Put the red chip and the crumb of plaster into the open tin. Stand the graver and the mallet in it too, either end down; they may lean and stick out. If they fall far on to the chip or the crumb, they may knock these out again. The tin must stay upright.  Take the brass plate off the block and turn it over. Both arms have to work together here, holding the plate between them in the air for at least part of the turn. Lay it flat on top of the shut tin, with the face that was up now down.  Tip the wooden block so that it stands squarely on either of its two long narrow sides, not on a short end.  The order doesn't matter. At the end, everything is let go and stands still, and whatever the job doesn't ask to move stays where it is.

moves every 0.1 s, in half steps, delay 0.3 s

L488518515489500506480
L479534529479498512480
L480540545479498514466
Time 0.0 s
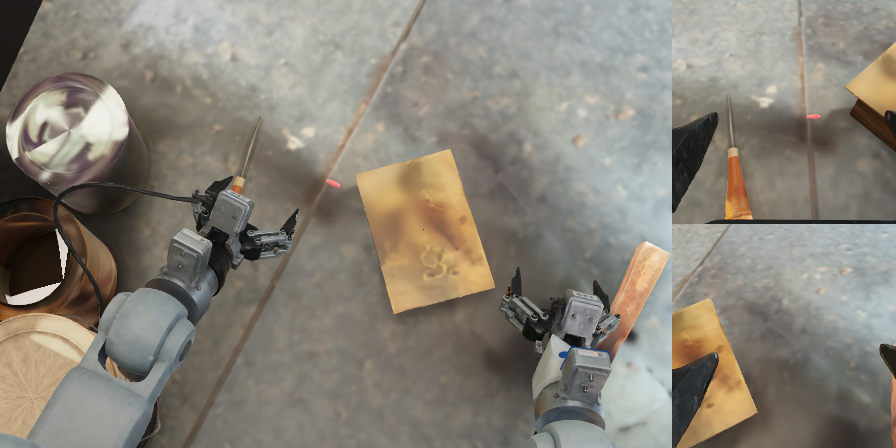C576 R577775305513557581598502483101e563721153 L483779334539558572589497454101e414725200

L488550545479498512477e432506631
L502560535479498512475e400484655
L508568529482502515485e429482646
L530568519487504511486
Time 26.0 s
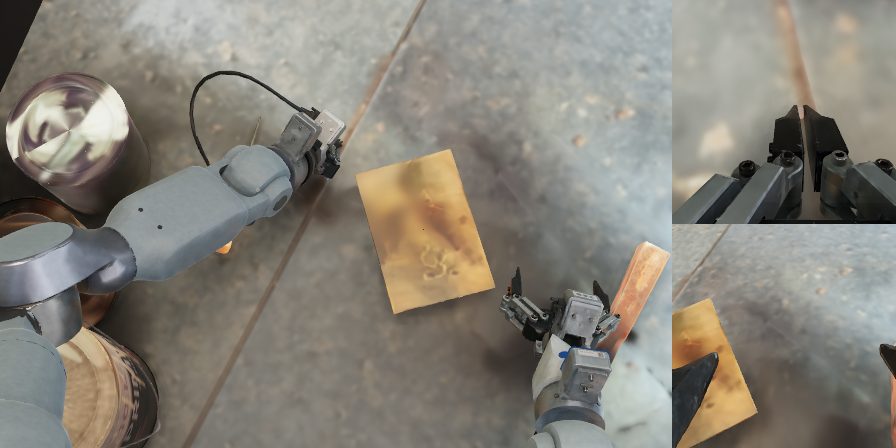C576 R577775305513557581598502483101e563721153 L508833371540579547577499437004e425718285

L497468497
L499452490
L500442483
L500450483
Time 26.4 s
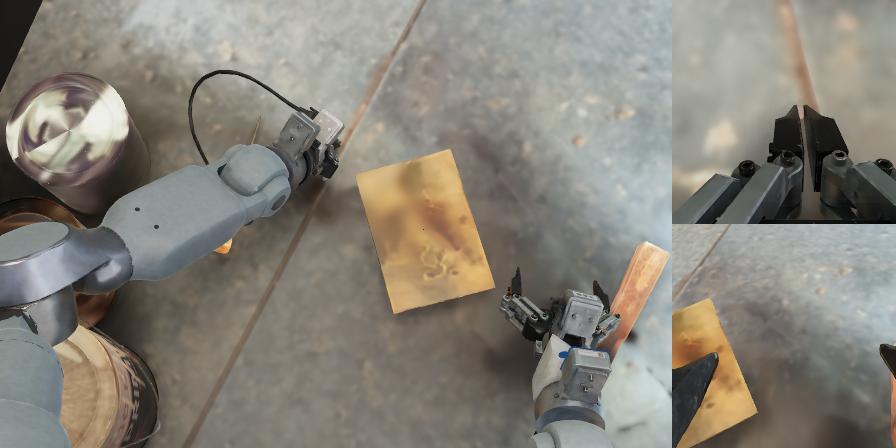C576 R577775305513557581598502483101e563721153 L506831371539579547577500437004e422717285

L506458487
L508476493
L506490498
L504498499e502506493
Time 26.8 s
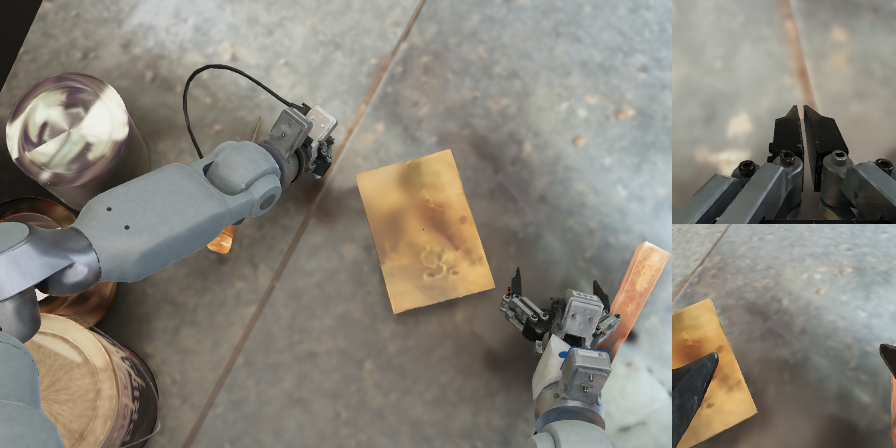C576 R577775305513557581598502483101e563721153 L505822368539579547577500437004e415715284

hold
L506496500
L504496501
L504496501
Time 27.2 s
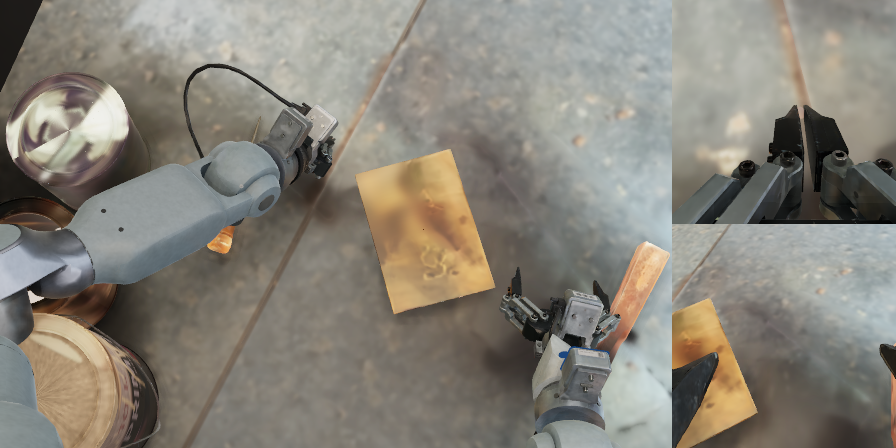C576 R577775305513557581598502483101e563721153 L505821367539579547577499437004e414715283

L503498501
hold
hold
hold
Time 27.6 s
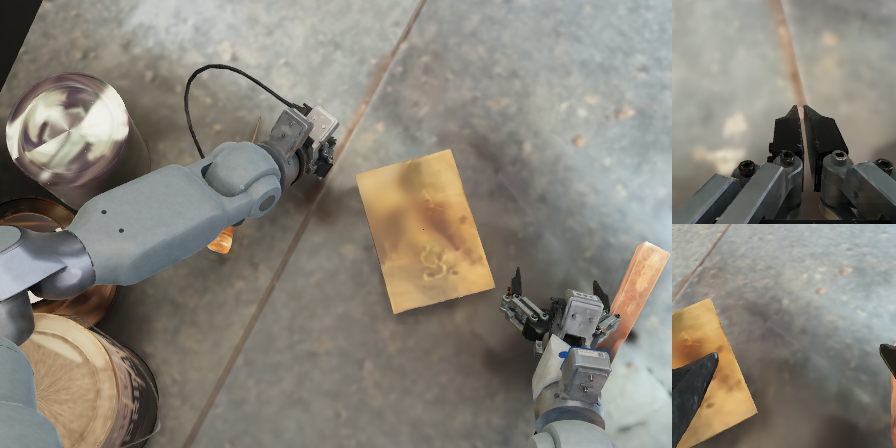C576 R577775305513557581598502483101e563721153 L505821367540579547577499437004e413714283

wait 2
L487492492499504503500
L471484485498508505500
L457472479499512509500
L456466471499514509500
L457460469498516507500
L455460469496516508500
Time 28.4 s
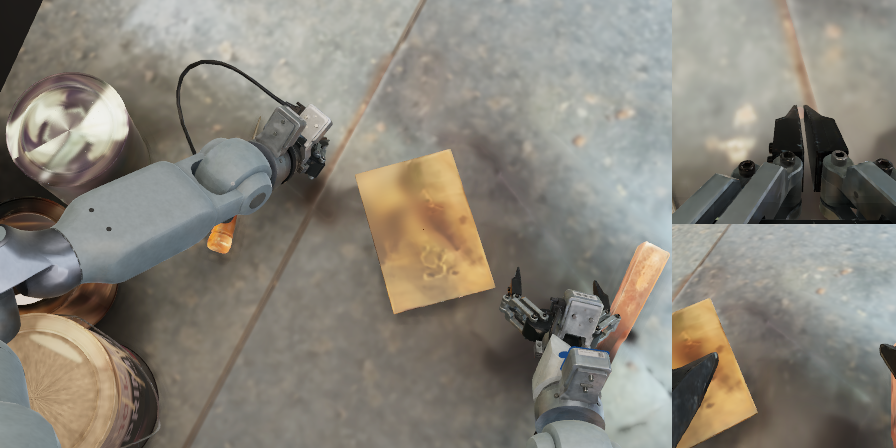C576 R577775305513557581598502483101e563721153 L500818365539581544574501433004e408711283

L454460472496516508500
L456460471498516507500
L453462470499516509500
L452464468497514510500e456440507
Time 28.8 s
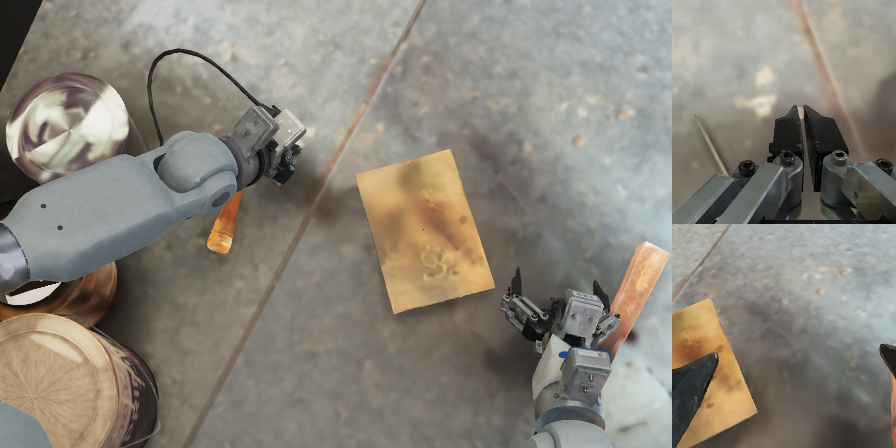C576 R577775305513557581598502483101e563721153 L489810359538584538567503426004e397703282

L454462472496514508500e458438509
L453462470496516508500
L451462471497516510500
L451464471499516509500
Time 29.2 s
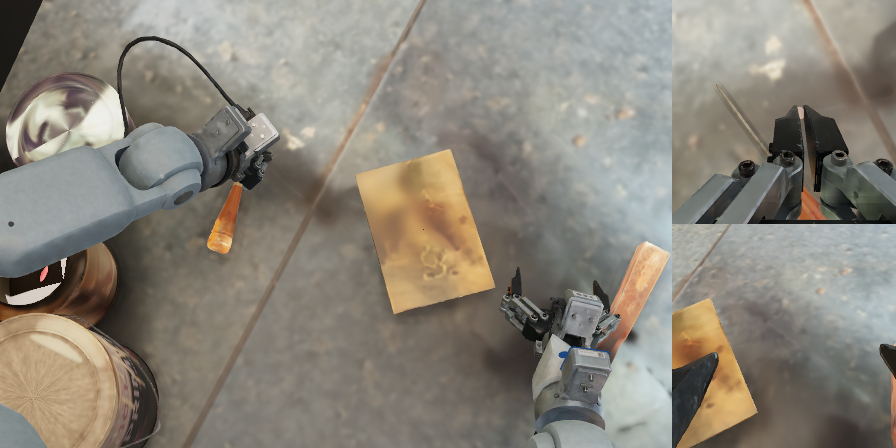C576 R577775305513557581598502483101e563721153 L479803353536587532559505419004e387692282

L451462471499516509500
L451464469497514510500
L453462470496514508500
L451464471496514508500e471442489
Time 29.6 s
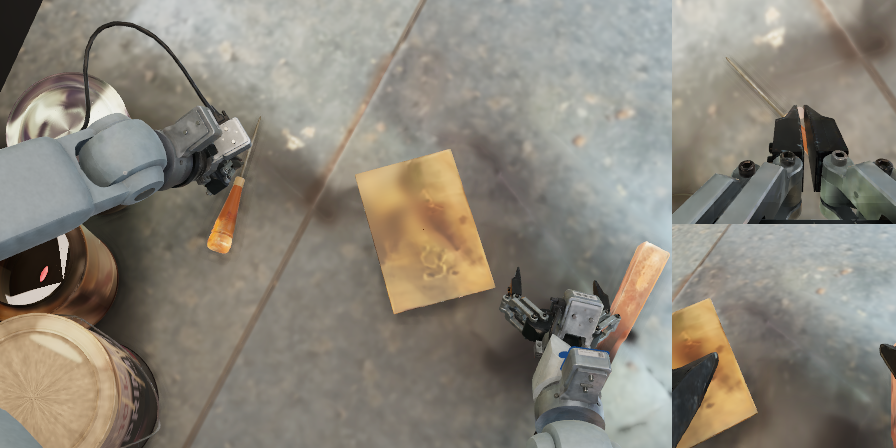C576 R577775305513557581598502483101e563721153 L468796348533590527549508413004e379682280

L448466472497514510500e474442486
L449466471499516509500
L449468470496516508500
L448472468496516508500
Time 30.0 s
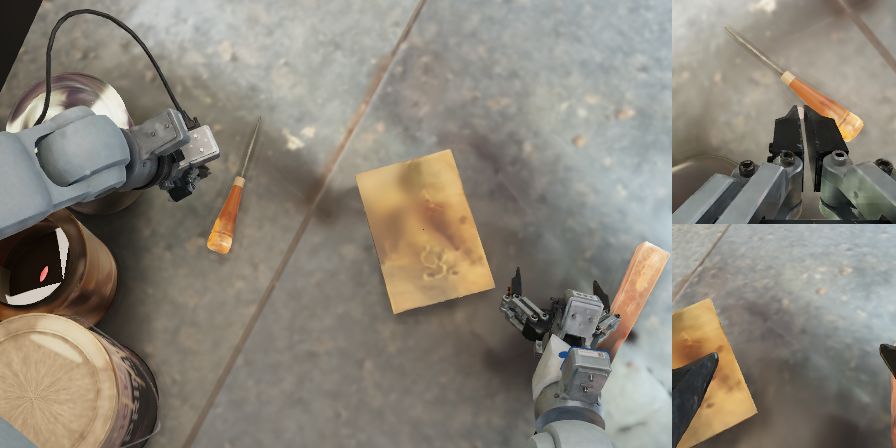C576 R577775305513557581598502483101e563721153 L457789342530593521539508408004e373672277

L448474472497514510500
L444476469497516510500
L442478470497516510500
L440482468497516510500
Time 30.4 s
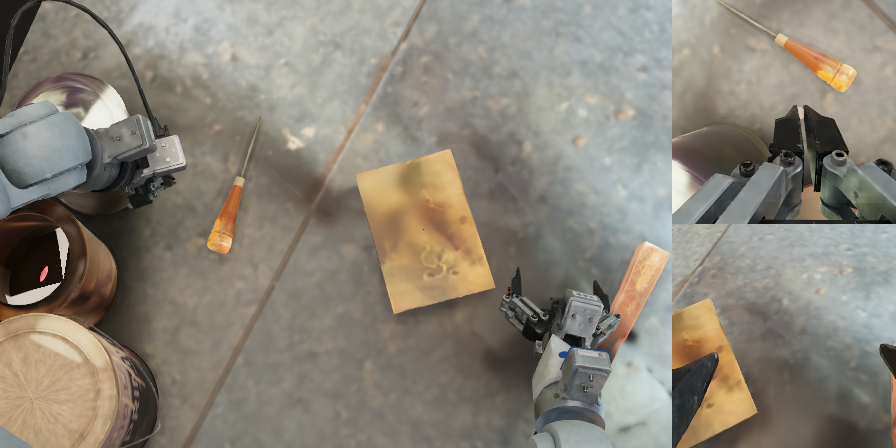C576 R577775305513557581598502483101e563721153 L446784336526595516528508404004e368663272

L444488469496516508500
L442490470497516510500
L440494468497516510500
L442496468497516510500
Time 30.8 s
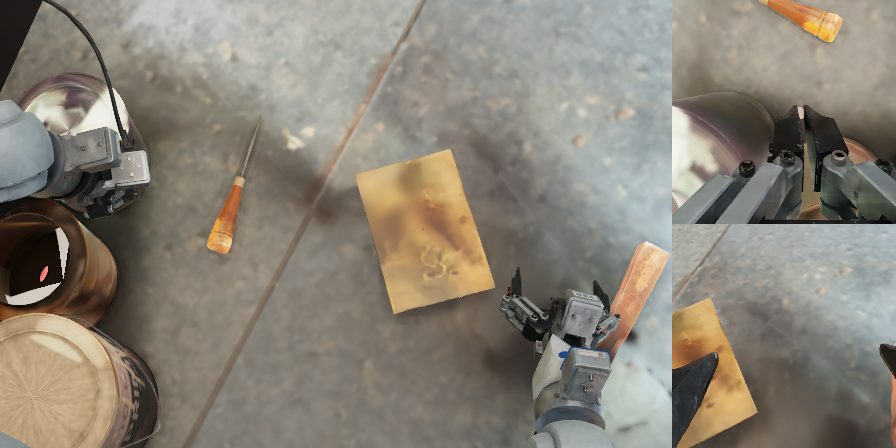C576 R577775305513557581598502483101e563721153 L433780330521597511516508402004e365657266

L438500469495514510500
L439504467495516510500
L435508468495516510500
L435510466495516510500
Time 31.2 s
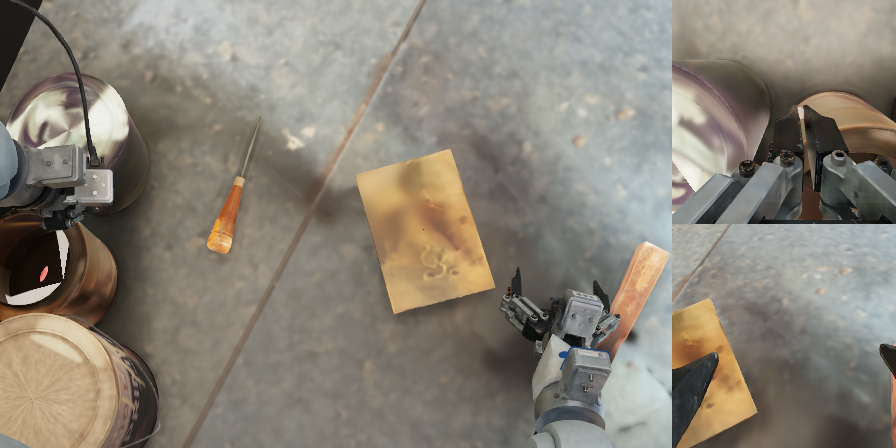C576 R577775305513557581598502483101e563721153 L421779324515599507504506400004e363652261

L434510469495516510500
L438510469495514510500
L461506480498508505500
L468506482497506503500
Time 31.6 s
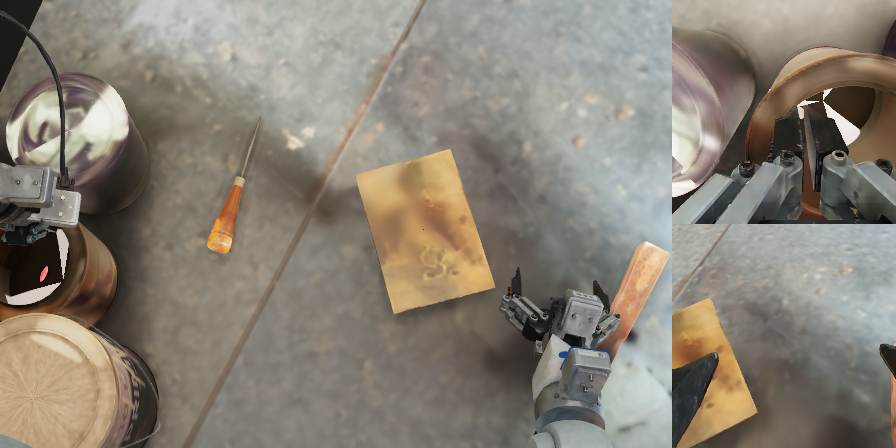C576 R577775305513557581598502483101e563721153 L408780318508600503490504401004e362648258

L466506482498508505500
L464506481498508507500
L472504482498506505500
L485504486
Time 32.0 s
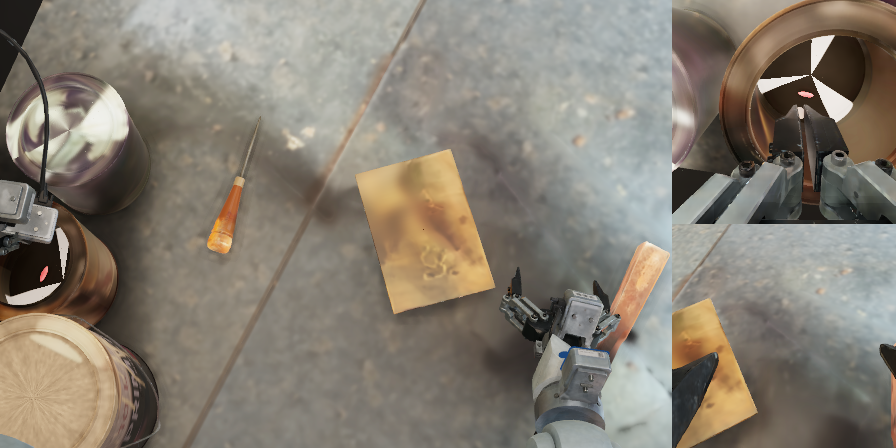C576 R577775305513557581598502483101e563721153 L400781315504600501484502401004e361646255

L488504490498502501500
L484504491499504503500
L481502490
L485502488499504503500
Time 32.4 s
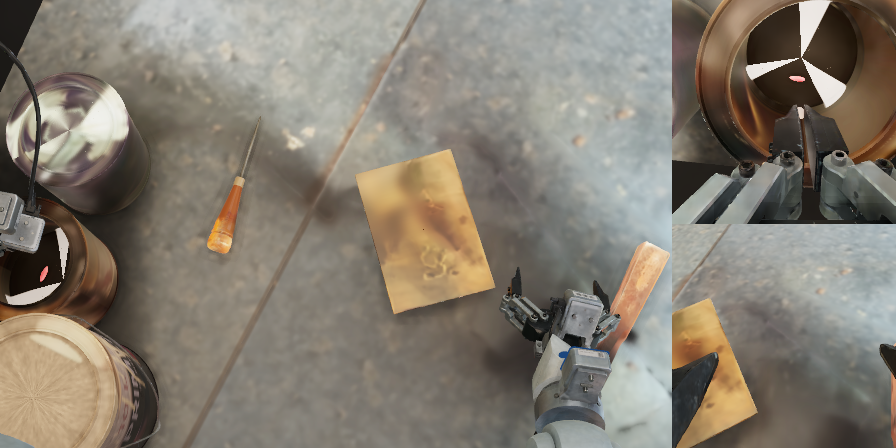C576 R577775305513557581598502483101e563721153 L397782313502600500481500402004e361645254

L483504489
L488504490498504501500
L491502493
L494502496
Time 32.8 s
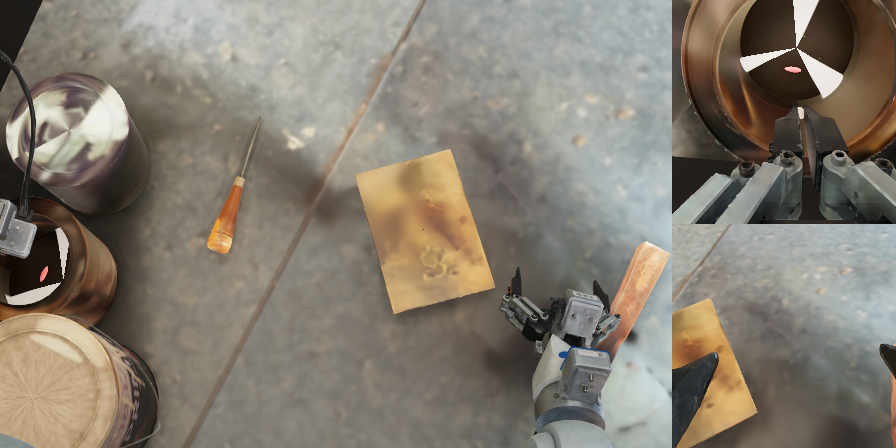C576 R577775305513557581598502483101e563721153 L394782312500600500478500402004e361644254

L497502497
L499500496
L499500496
hold
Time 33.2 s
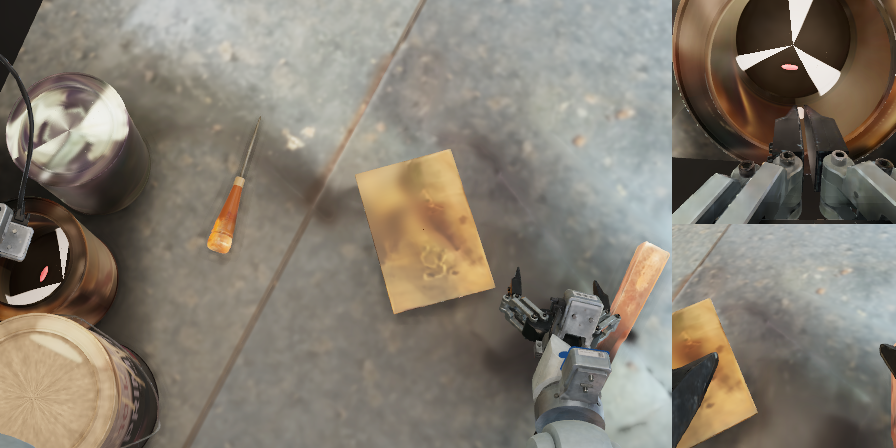C576 R577775305513557581598502483101e563721153 L392782311500600500477499403004e361645254

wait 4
L501518497498500501490
L501536497
L500554500
L494562500
L495566498
L495566498
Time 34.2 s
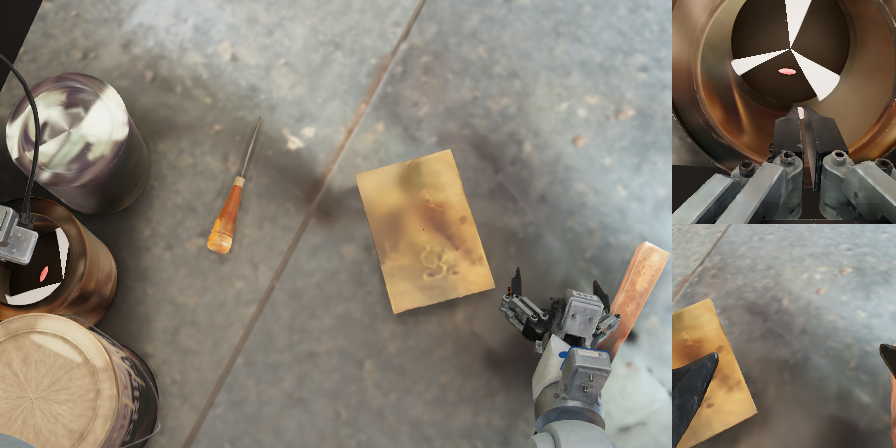C576 R577775305513557581598502483101e563721153 L393788311500600499477499403004e362648257

L496564499
L496564499
L494564500
L493564498
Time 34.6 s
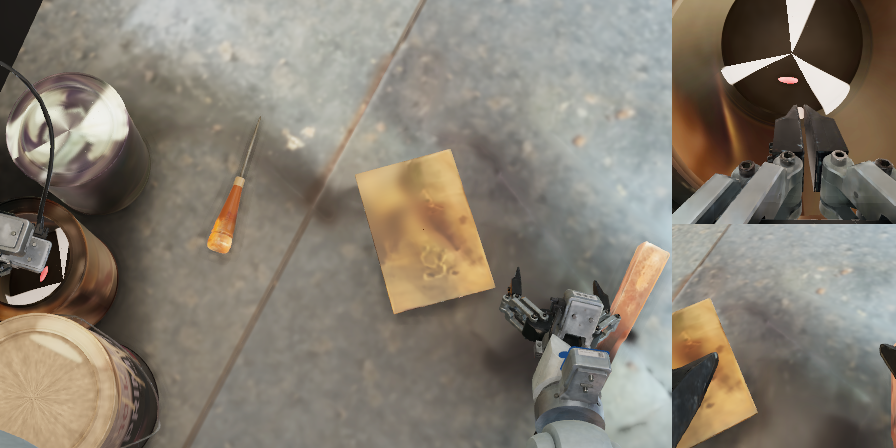C576 R577775305513557581598502483101e563721153 L393802311499600499477499403004e364655263

L487556500
L484548502
L486528503
L490524501
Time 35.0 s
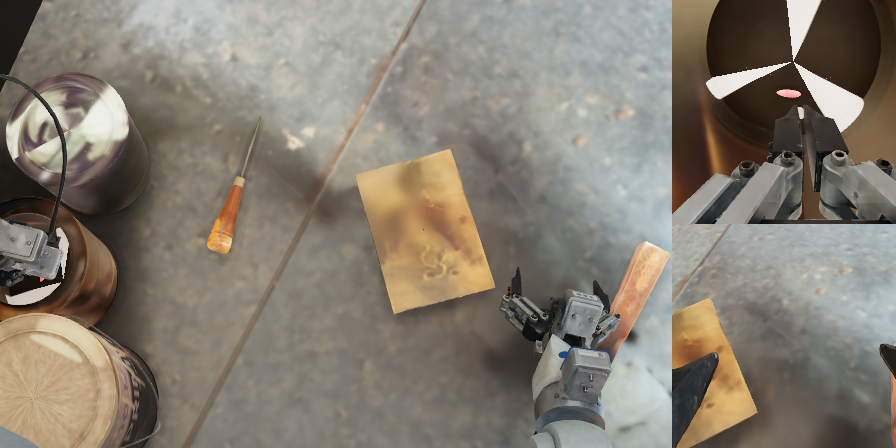C576 R577775305513557581598502483101e563721153 L393814311500600499477499403004e366662268

L492526503
L494528500
L492520503
L496516501
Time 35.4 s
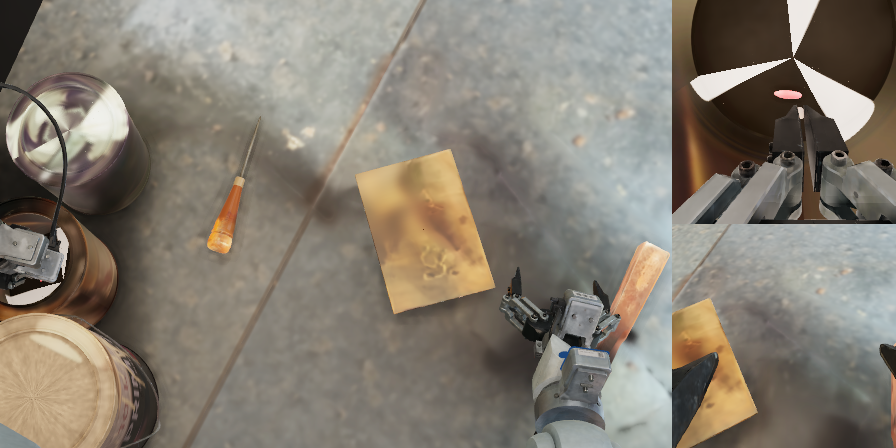C576 R577775305513557581598502483101e563721153 L391820311499600499477499403004e368666270

L499516503
L500516500
L500516500e502516495
L498516501e502516495
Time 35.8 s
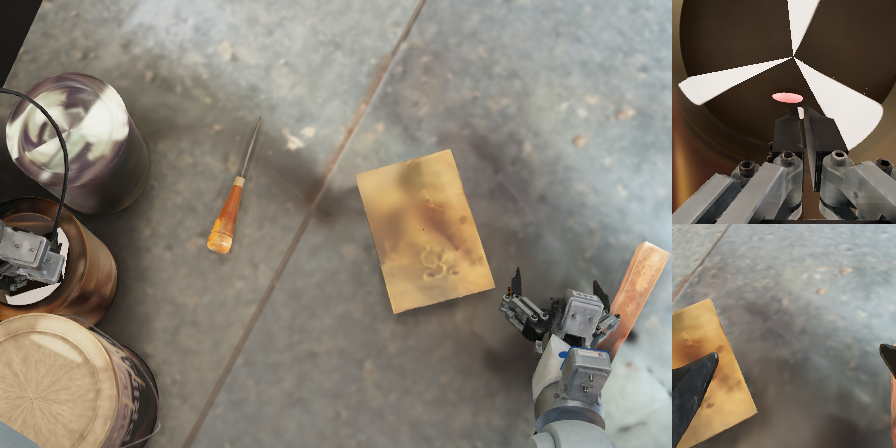C576 R577775305513557581598502483101e563721153 L390823311499600499477498403004e369669271

L501510504
L500504506502500499514
L500500506502500499514
L501500504502498499511
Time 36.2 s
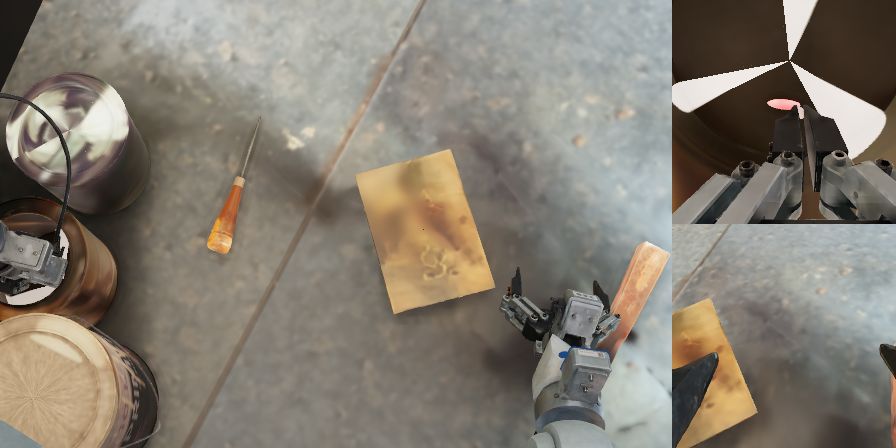C576 R577775305513557581598502483101e563721153 L390826310499600498477498403004e370671271

L501500504
hold
L501500504
hold
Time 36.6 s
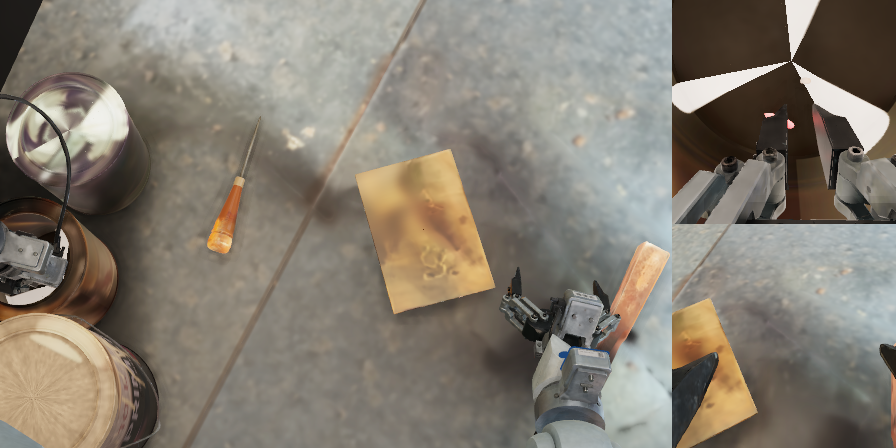C576 R577775305513557581598502483101e563721153 L390826311499600499477499403016e370671271

hold
hold
hold
hold
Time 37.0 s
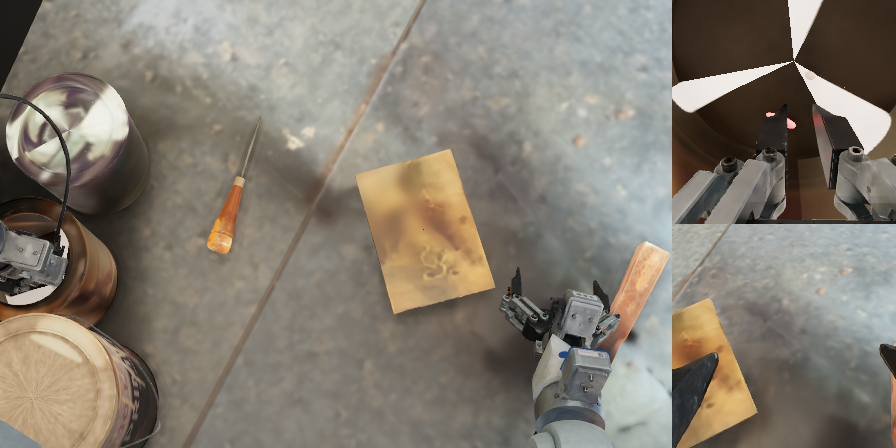C576 R577775305513557581598502483101e563721153 L390826311500600499478499402016e369670271

L501482502
L501466502
L506454504
L515452501
L519452500
L519452500
L515446501
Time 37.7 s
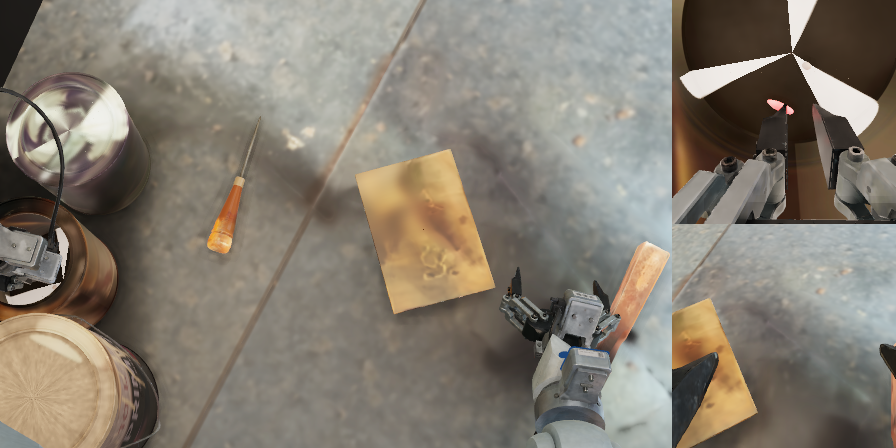C576 R577775305513557581598502483101e563721153 L390818311499600499479499402016e367665269

L511440502
L508428504
L506418504
L506408504
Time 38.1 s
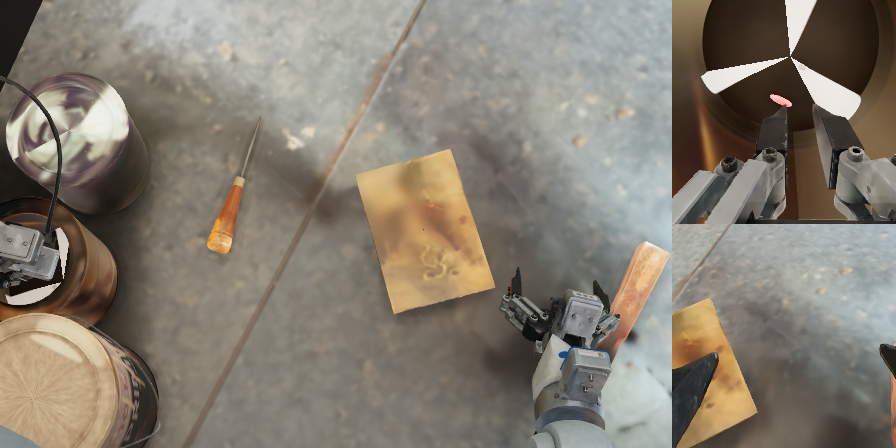C576 R577775305513557581598502483101e563721153 L392808310499600499479499402016e365658265

L508404504
L524416508503506497500
L540428511507510495500
L562456512509514490509
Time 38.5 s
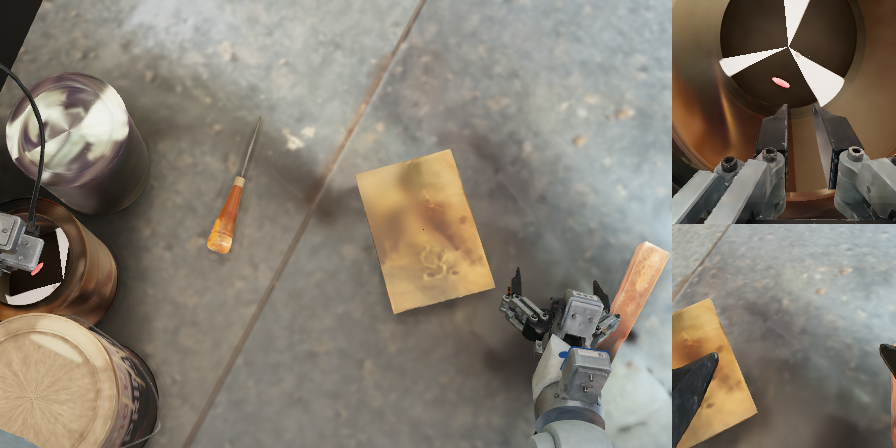C576 R577775305513557581598502483101e563721153 L391790310499600499479498402016e362649258

L571476513511516490509
L574486512511516490511
L574486512510516488507
L573486514510516488509
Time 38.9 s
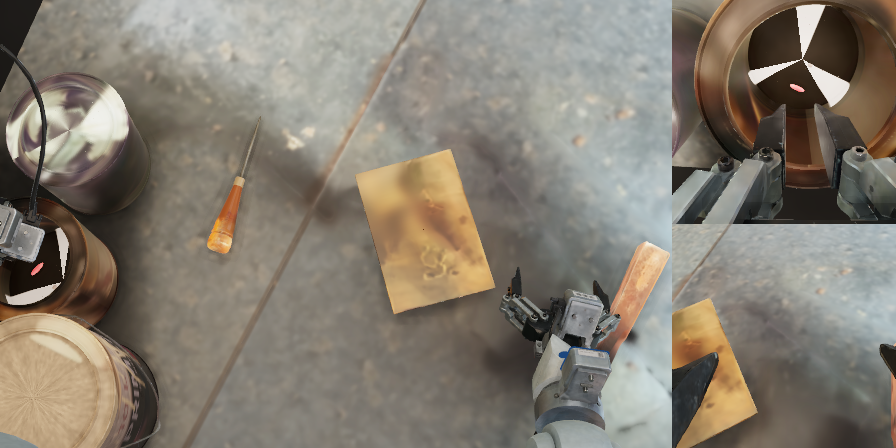C576 R577775305513557581598502483101e563721153 L401781313504600504471505404023e361643254

L573486514511516490506
L575486514511518490509
L574486512510518488507
L574486512510516488509
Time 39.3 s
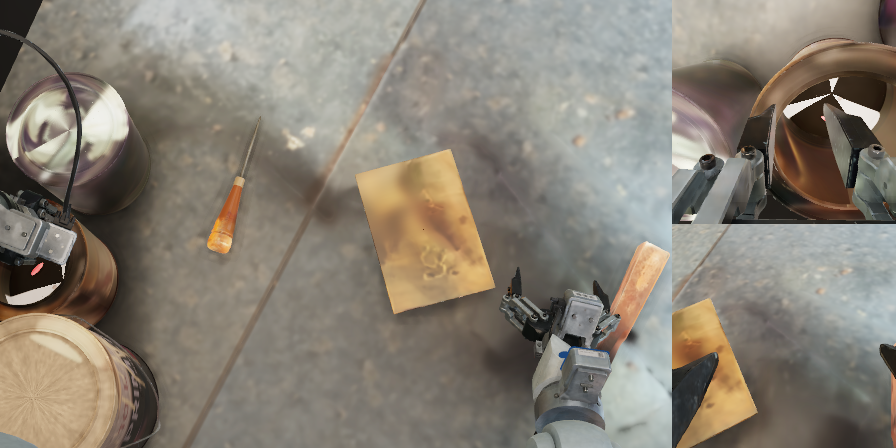C576 R577775305513557581598502483101e563721153 L415778316512599511462515409034e361644255

L572488512511516490506
L576492511511516490508
L575494509510516488506
L575498507510518488507
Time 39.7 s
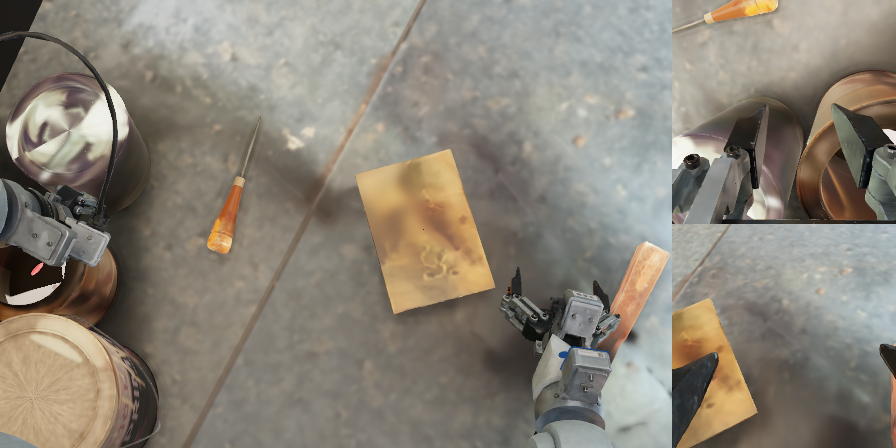C576 R577775305513557581598502483101e563721153 L430776318521596517454525415044e361647257

L570502507511518490505
L571508502511516490506
L571512498509516488500
L571516496509518488500
